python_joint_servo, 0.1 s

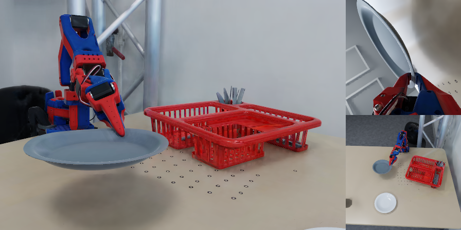R joints 28 -10 54 -21 -26, 242 -147 96, 79 -47 -40, -8 57 -82, 3. Camera 511 -480 219, -47 85 -23, 87 49 5
arm.servo_j([0.484, -0.169, 0.943, -0.369, -0.462])
arm.gripper.move(0.003)

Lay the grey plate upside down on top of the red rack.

arm.servo_j([0.480, -0.188, 0.952, -0.389, -0.459])
arm.gripper.move(0.000)
